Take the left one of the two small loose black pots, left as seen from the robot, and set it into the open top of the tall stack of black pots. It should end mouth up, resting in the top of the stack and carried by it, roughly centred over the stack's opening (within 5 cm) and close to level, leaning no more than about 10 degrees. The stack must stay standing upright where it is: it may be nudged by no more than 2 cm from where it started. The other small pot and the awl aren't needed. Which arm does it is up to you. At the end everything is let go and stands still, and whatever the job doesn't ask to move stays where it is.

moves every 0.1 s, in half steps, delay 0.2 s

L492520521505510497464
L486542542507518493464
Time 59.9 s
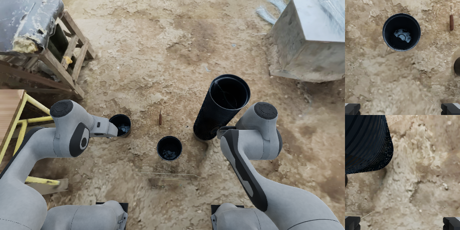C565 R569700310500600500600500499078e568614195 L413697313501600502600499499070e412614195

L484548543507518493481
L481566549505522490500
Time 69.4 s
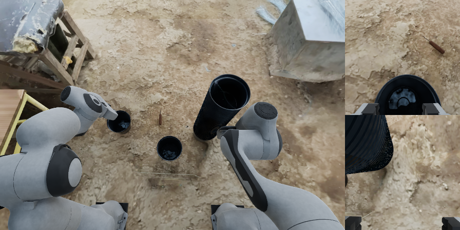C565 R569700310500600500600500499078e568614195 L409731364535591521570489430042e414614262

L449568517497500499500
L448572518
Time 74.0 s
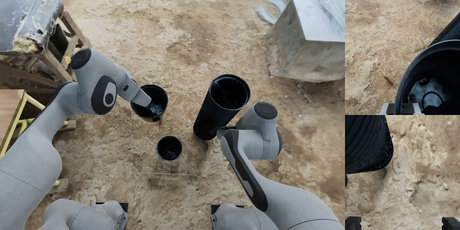C565 R569700310500600500600500499078e568614195 L468655345535591520569489429004e411608221

L596384454
L596384457
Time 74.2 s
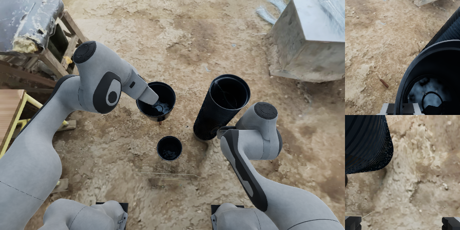C565 R569700310500600500600500499078e568614195 L475646342535591520569489429004e412608220

L598386461
L598388465
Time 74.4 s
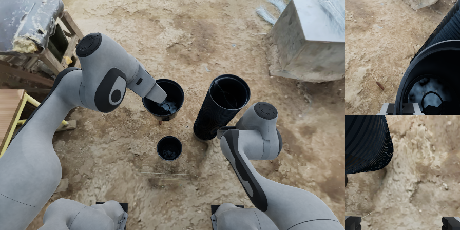C565 R569700310500600500600500499078e568614195 L482637338535591521569489429004e413608220

L595400474
L593410483493500500496
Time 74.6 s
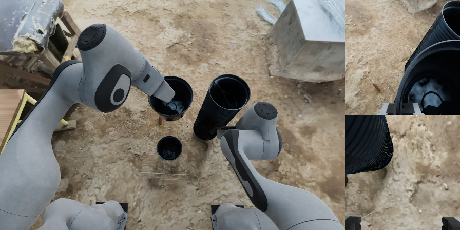C565 R569700310500600500600500499078e568614195 L490625333536591522570490429004e414608220

L566446497493500500496
L544474506493500500496
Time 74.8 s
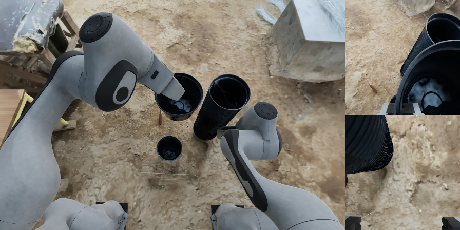C565 R569700310500600500600500499078e568614195 L495619331536591522570490429004e415608222

L523496511493500500496
L514504508493500500496
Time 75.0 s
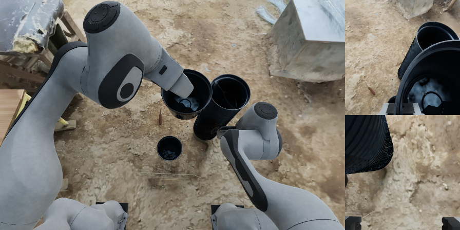C565 R569700310500600500600500499078e568614195 L498616330536591522570490429004e416607224

L511504503494500501496
L510502501494500501496
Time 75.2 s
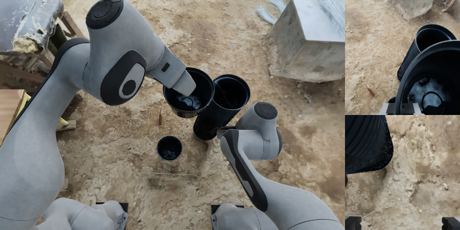C565 R569700310500600500600500499078e568614195 L499616331536591522569489429004e417607225

L510502501
L508500502
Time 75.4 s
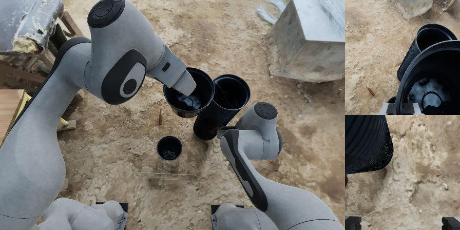C565 R569700310500600500600500499078e568614195 L499616331535591521570489429004e417607226

L504502502
hold
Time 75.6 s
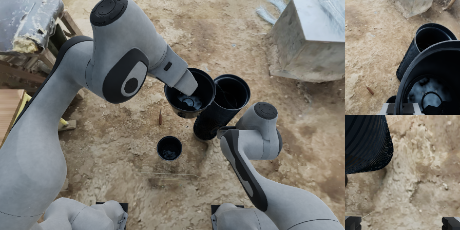C565 R569700310500600500600500499078e568614195 L500616331535592520570488429004e417607227

hold
hold
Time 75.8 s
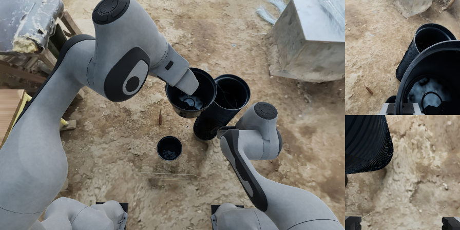C565 R569700310500600500600500499078e568614195 L501616332535592519570488429004e417607228

hold
hold
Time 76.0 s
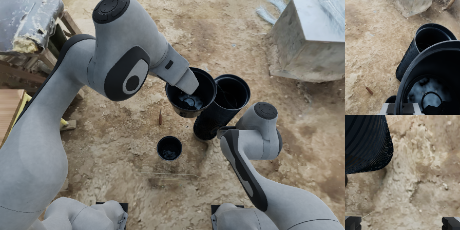C565 R569700310500600500600500499078e568614195 L500616332535592519570488429004e417607228

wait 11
L525502510
L551504522503500501496
L568506531
L591508545504500500496
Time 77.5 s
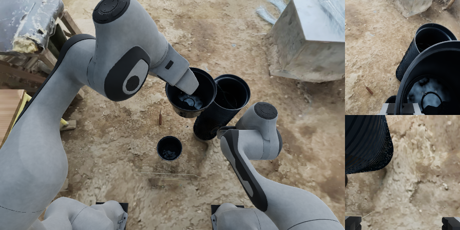C565 R569700310500600500600500499078e568614195 L502616331534592519570489429004e418607229

L604510558
L611510565503500498496
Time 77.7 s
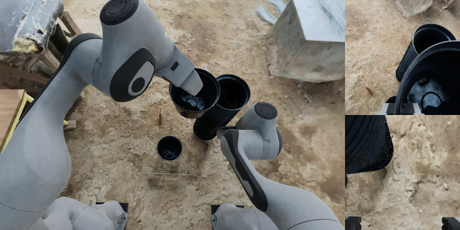C565 R569700310500600500600500499078e568614195 L505617332534592520570490429004e419608231

L613508569
L613506569503500498496
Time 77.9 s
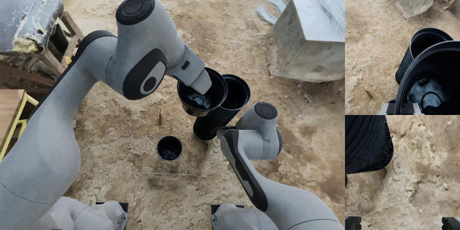C565 R569700310500600500600500499078e568614195 L512618335533592521570492429004e422608236

L609504566
L605504564
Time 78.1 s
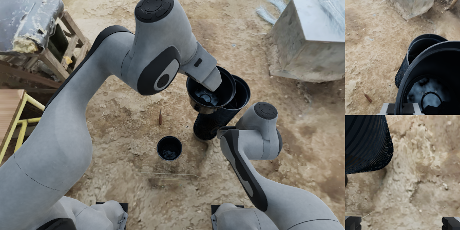C565 R569700310500600500600500499078e568614195 L519619338532592522570493429004e426609242

L601506560502500496496
L589514556
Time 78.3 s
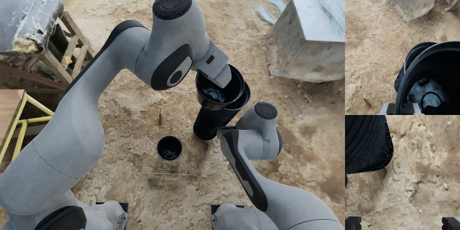C565 R569700310500600500600500499078e568614195 L526619341532592524570494429004e430611248

L581522551
L556542541
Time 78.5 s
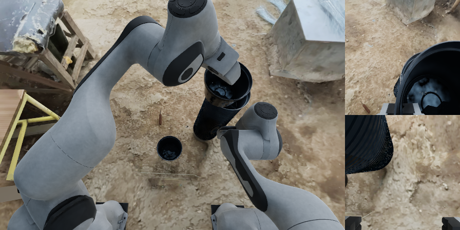C565 R569700310500600500600500499078e568614195 L532620344532592525570495429004e434614253

L535556530
L517564524
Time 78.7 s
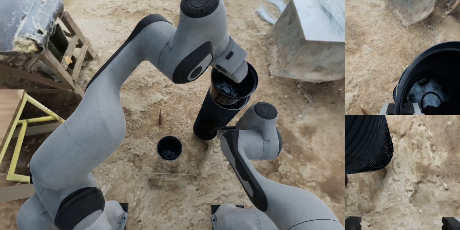C565 R569700310500600500600500499078e568614195 L537622347532592525570495429004e437616257

L510566520
L505568516
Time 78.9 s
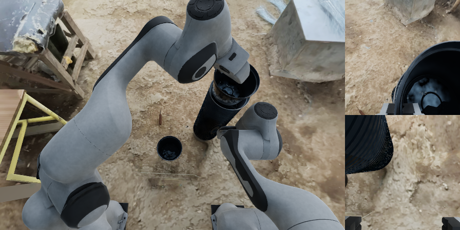C565 R569700310500600500600500499078e568614195 L539628348531592524570495428004e438617258

L498570513
L494558509
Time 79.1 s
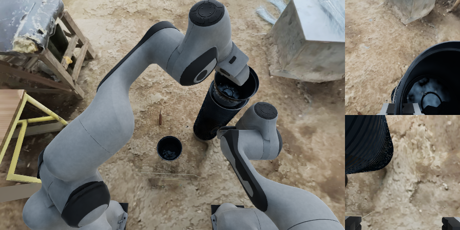C565 R569700310500600500600500499078e568614195 L540631349531592524570495428004e438617258

L490546506
L489532505
